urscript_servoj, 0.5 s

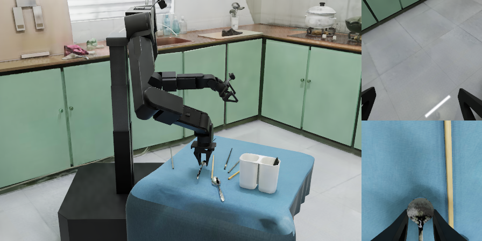R joints -10 46 41 -81 -16 46 51, 390 -334 38, 1 0 -100, 96 -27 1, 28. L joints 6 -8 0 86 0 0 -36, 604 268 160, 82 9 -56, 0 -99 -15, 99. Torso joints 115. Base. Camera 263 -2027 856, 1 94 -34, 100 -2 0
servoj([-0.1822, 0.8058, 0.7083, -1.4077, -0.2845, 0.7974, 0.8901]) # right
rq_move(184) # right
servoj([0.0968, -0.1446, -0.0045, 1.5050, -0.0063, -0.0059, -0.6315]) # left
rq_move(3) # left
set_torso([0.115])
set_base([0.000, 0.000, 0.0000])

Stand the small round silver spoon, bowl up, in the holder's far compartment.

servoj([-0.1755, 0.8123, 0.7029, -1.4163, -0.2889, 0.7979, 0.8911]) # right
rq_move(191) # right
